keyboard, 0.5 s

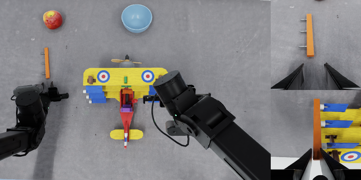R 107 597 206, 0 83 56, -100 2 -1, 12. L -319 739 271, -11 52 85, 99 2 12, 30. Camera 766, 0 95 32, 100 0 0

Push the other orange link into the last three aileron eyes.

R> x12 L> a2 f2 w1 q1 x1
